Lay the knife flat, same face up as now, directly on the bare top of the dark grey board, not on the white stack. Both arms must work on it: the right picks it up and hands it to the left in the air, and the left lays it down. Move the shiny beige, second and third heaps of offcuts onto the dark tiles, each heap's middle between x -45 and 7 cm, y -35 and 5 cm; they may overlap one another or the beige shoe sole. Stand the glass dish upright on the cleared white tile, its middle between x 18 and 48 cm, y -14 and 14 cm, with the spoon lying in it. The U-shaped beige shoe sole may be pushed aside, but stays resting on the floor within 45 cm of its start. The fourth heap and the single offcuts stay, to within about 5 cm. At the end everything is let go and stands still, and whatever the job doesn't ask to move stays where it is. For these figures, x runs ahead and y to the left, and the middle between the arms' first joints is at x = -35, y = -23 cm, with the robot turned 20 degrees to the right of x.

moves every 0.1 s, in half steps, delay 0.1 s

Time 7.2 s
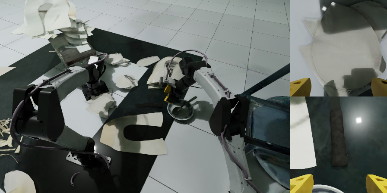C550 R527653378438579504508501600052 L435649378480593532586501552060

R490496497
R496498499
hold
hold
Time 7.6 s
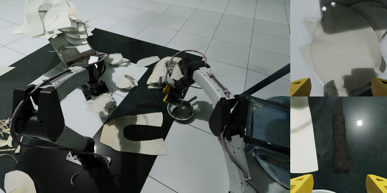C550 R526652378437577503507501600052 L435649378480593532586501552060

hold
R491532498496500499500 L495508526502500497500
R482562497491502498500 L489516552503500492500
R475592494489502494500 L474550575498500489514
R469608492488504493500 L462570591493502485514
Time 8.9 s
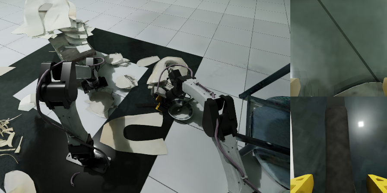C550 R517672379436577502505501600052 L422668409479588543590499545084

R498522499496504495500 L493512492
R500504503500502497500 L492508497
R502504501 L492508497
R502504501 L492508497
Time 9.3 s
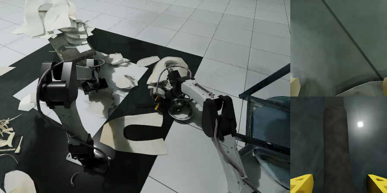C550 R516673379436577503505501600052 L422670408479588542590500544084

R502504501 L492508497
R502504501 L492508497
R502504501 L495508496
R500504503 L497506498
R500504503
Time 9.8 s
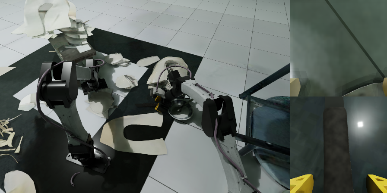C550 R516673379436577503505501600052 L421670408479589541590501544084

R502504504
R503504502
R503504502
R503504502
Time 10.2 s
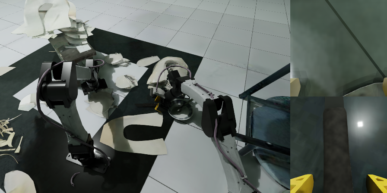C550 R515673379436577503505500600052 L421670408480589541590501543084

R503504502
R503504502
R503504502
R503504502
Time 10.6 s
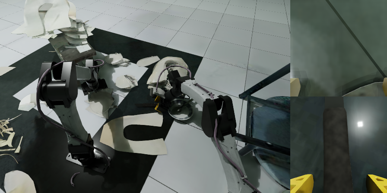C550 R515673379436577503505500600052 L422671408480589541590500543084

R503504502
R502504501
R502504501
R503504500
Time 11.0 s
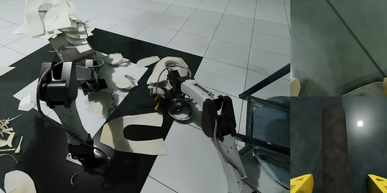C550 R516673379436577503506501600052 L422671408480589541590500543084

R503504500
R503504500
R503504500
R503504500
R503504500
R503504500
R503504500500502500494
R503504500500502500494
R502504497500502500488
R501504496497500500488
R503504492497500500488
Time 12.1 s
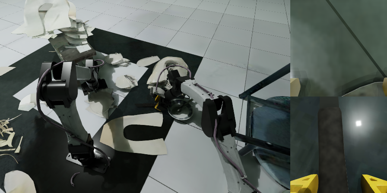C550 R516673380437577505507499600036 L422671408480589541590500543084

R503502492497500500488
R503504492497500500488
R503504492497500500488
R503504492497500500494
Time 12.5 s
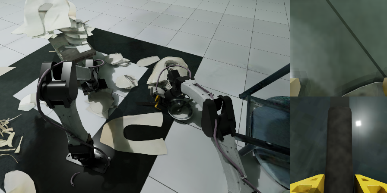C550 R516673380437577505507499600028 L422671408480589541590500543084

R502504491497500500494
R502476494499500502494 L494510505504500505500
R502448494500500503504 L488520509506500509500
R501416496 L486528509509498512500
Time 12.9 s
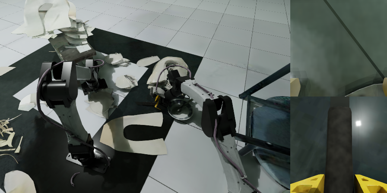C550 R516673379437577503507501600028 L421671410480587544590499543084

R500386500508498503500 L484536498508498513500
R510378490512494504500 L489536492506498512500
R520384473512492507500 L496534489504500511500
R533394445514488508500 L506514472501498506500
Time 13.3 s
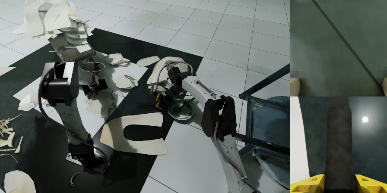C550 R517667376439579498507507600028 L420674413476583551590499543084

R541398428517486507500 L516500455
R545406419520484510500 L525502432486496495500
R549418417519484511500 L535504422481494489500
R553430412516484512500 L542506416478490486500
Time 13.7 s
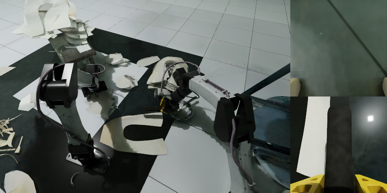C550 R523659361440580494501508600028 L420674407475584548589501545084

R549438410515484513500 L545508412476488482500
R547438410515484513500 L548508411476486482500
R544436410515486513500 L551512408477486481500
R535438426515488513500 L549514407483486485500
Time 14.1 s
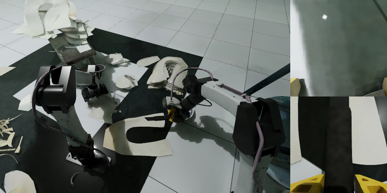C550 R532655343441580490494508600028 L425673394477591534585502552084

R527442443512490514500 L548514404487484490500
R511450476513492512500 L551514404490484493500
R500456500512494511500 L551516404494482495500
R497460508512496511500 L550516405495480496500
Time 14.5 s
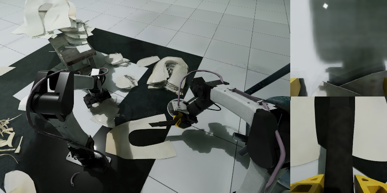C550 R535652337440579489490506599028 L432673382479593530581500559084

R496460509512498511500 L547514403494478498500
R494460511512498511500 L547514406496478499500
R496460509512498511500 L547514410498478499500
R496460509512498511500 L547514413498480499500
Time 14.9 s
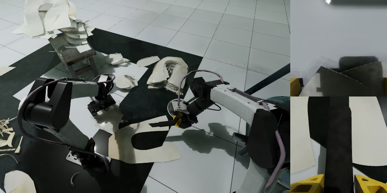C550 R535652337440579489490506599028 L440673370477593527576500565084

R496462509512498511500 L549514414497480498500
R496462509512498511500 L548514421497484498500
R496462509512498511500 L545514429498488496500
R496462509512498511500 L539514437498492496500
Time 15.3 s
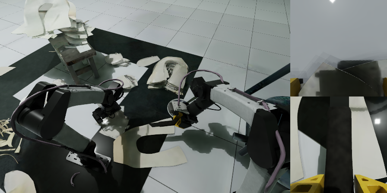C550 R535652337440579489490506599028 L448673361474593526573501569084

R496462509512498511500 L534514443496494495500
R497464508510498510500 L525516459495494494500
R500468507510500507500 L517518470493496492500
R501476506506500505500 L508490486496496492500
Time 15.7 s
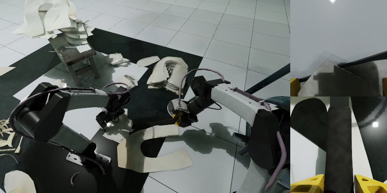C550 R535649338438578491488503599028 L452673357474593526571500570084

R502486501 L504460498500498493500
R502488501 L502440504502500494500
R502490501 L501424518509500492500
R502490501 L502430521509500492500
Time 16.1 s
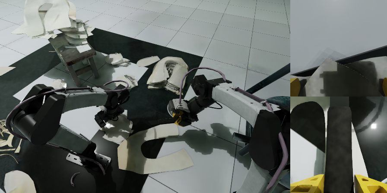C550 R535648338437577491488502599028 L451668355474594523571502570084

R502490501 L501440516506502492500
R502490501 L504472505501502496500
R502490501 L501496498498502499500
R502490501 L502504497
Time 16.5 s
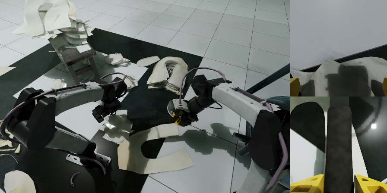C550 R535648338437577491488502599028 L451661357476594523571501571084

R502492501
R502496501
hold
hold
